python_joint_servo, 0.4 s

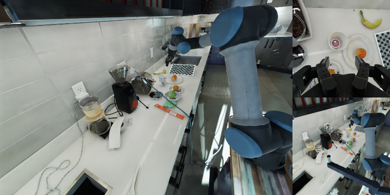R joints -228 -61 77 -134 -89 -41, 632 -487 263, 32 -32 -89, -16 -95 28, 58. Camera 288 525 591, 44 -72 -54, -88 -47 -8
arm.servo_j([-3.975, -1.061, 1.347, -2.331, -1.546, -0.711])
arm.gripper.move(0.058)

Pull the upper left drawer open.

arm.servo_j([-3.847, -1.095, 1.464, -2.390, -1.591, -0.609])
